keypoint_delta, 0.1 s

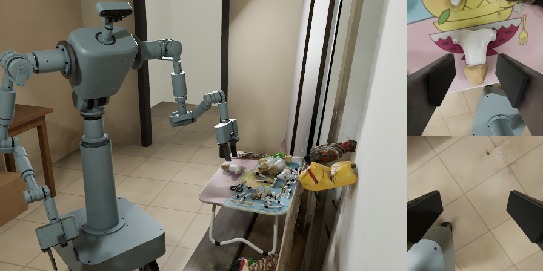R -568 1058 1368, 24 94 -25, -77 2 -64, 88. L 136 773 1814, 17 98 -11, -55 0 -84, 53. Base. Camera 855, 0 34 94, 100 0 0

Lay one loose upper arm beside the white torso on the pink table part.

L508491493512500517489500481
